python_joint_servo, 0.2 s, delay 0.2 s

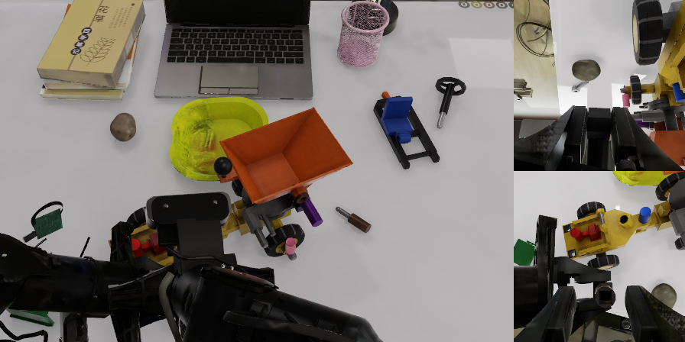R joints 64 91 -75 -27 47 73, 234 41 182, 49 29 -82, 20 -96 -21, 41. L joints -23 88 -44 -63 45 -78, 239 57 118, 18 -71 -68, 98 20 5, 18. Camera 6 -37 726, 56 -1 -83, -1 -100 0
right.servo_j([1.117, 1.586, -1.302, -0.464, 0.812, 1.275])
right.gripper.move(0.041)
left.servo_j([-0.395, 1.528, -0.770, -1.108, 0.777, -1.363])
left.gripper.move(0.018)

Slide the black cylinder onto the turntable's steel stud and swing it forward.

right.servo_j([1.111, 1.583, -1.296, -0.470, 0.809, 1.280])
left.servo_j([-0.395, 1.528, -0.770, -1.107, 0.777, -1.363])
left.gripper.move(0.000)
